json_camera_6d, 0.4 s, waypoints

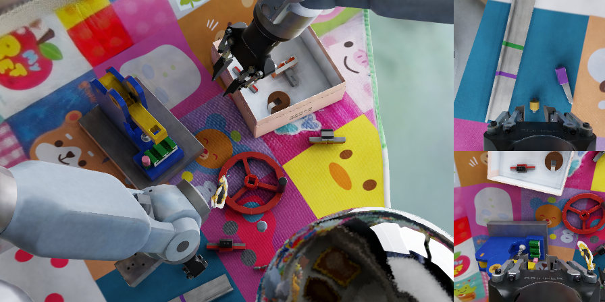R -9 -106 996, -42 41 81, 57 81 -11, 29. L -65 197 1096, 6 35 94, -63 -71 30, 31. Camera 1113, 0 -39 -92
{"right": {"position": [-0.009, -0.106, 0.996], "rotation": [0.701, -0.417, 0.579, 0.574, 0.811, -0.112], "gripper": 0.029}, "left": {"position": [-0.065, 0.197, 1.096], "rotation": [-0.770, 0.613, -0.175, -0.634, -0.710, 0.305], "gripper": 0.031}}

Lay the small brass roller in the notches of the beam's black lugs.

{"right": {"position": [-0.009, -0.106, 0.996], "rotation": [0.701, -0.417, 0.579, 0.574, 0.811, -0.112], "gripper": 0.029}, "left": {"position": [-0.064, 0.200, 1.105], "rotation": [-0.774, 0.610, -0.172, -0.631, -0.714, 0.303], "gripper": 0.032}}
